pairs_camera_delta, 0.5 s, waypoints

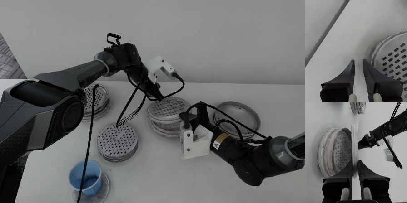R 95 48 542, -53 -39 76, -12 -85 -52, 12. L 9 -31 660, 40 42 82, 53 62 -58, 16. Camera 496, 3 -70 -71

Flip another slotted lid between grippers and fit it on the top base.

R: position x=+0 y=-3 z=-2 rotation rx=+0.8 ry=-0.3 rz=+0.4 grip=-12 | L: position x=+0 y=+3 z=+2 rotation rx=-0.3 ry=-0.1 rz=+0.0 grip=+1
